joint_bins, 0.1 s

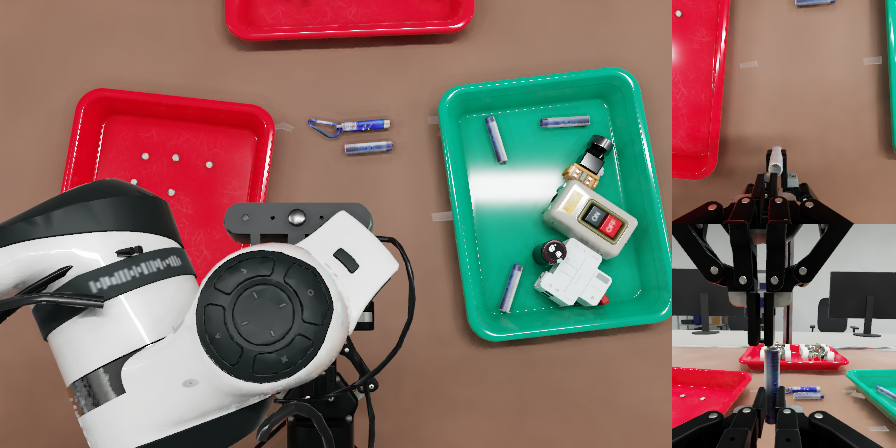R joints 70 48 17 -111 -101 82 156, 308 15 109, 100 -1 -1, -1 -100 0, 12. L joints -30 17 -29 -117 10 132 -64, 308 22 170, 1 -1 -100, -1 -100 1, 8. Camera 307 -18 865, 14 2 -99, -2 -100 -2

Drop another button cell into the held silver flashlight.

128 128 128 128 128 128 128 1 128 128 128 128 128 128 128 6
